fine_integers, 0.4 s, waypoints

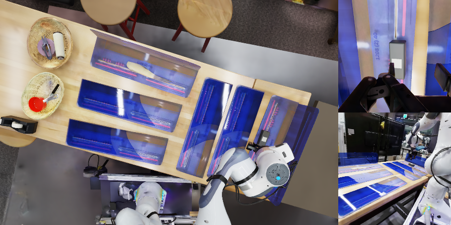R 332 -526 112, -5 -23 -97, 32 92 -24, 61. Camera 650 -110 1101, -16 0 -99, 0 -100 0
33192,-52559,11222,-5196,-30672,3749,6063

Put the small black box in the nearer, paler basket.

34234,-57487,10057,-4637,-31055,262,5994
